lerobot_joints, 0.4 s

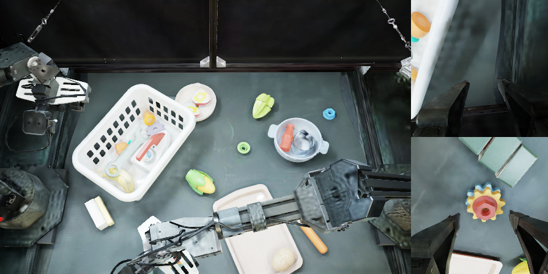R joints 11 52 -46 1 84 -28, -119 85 39, 0 -1 -100, 76 65 0, 61. L joints 57 -22 41 3 68 149, 206 347 137, 6 1 -100, 6 100 1, 35. Camera -222 7 851, 44 1 -90, 1 -100 -1
{"right_j1.pos": 11.3, "right_j2.pos": 52.3, "right_j3.pos": -46.3, "right_j4.pos": 0.6, "right_j5.pos": 83.7, "right_j6.pos": -28.2, "right_grip.pos": 100, "left_j1.pos": 57.1, "left_j2.pos": -21.8, "left_j3.pos": 41.2, "left_j4.pos": 2.7, "left_j5.pos": 68.0, "left_j6.pos": 148.7, "left_grip.pos": 57}

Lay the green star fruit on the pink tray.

{"right_j1.pos": 6.8, "right_j2.pos": 43.3, "right_j3.pos": -39.4, "right_j4.pos": 0.3, "right_j5.pos": 85.0, "right_j6.pos": -34.6, "right_grip.pos": 100, "left_j1.pos": 57.1, "left_j2.pos": -21.8, "left_j3.pos": 41.2, "left_j4.pos": 2.7, "left_j5.pos": 68.0, "left_j6.pos": 148.7, "left_grip.pos": 59}
